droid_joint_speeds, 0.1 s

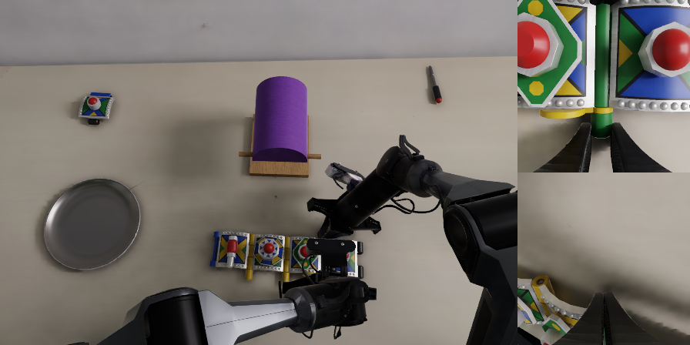R joints 7 121 -61 42 55 -15, 273 -109 17, -27 51 -82, -12 -86 -49, 0. L joints -75 128 -87 17 52 -82, 168 -102 19, 26 2 -97, -6 -100 -3, 14. Camera 10 -1 872, 43 3 -90, 1 -100 -3

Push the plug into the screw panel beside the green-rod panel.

[0.00, 0.00, 0.00, 0.00, 0.00, 0.00, 1.00, 0.00, 0.00, 0.00, 0.00, 0.00, 0.00, 1.00]
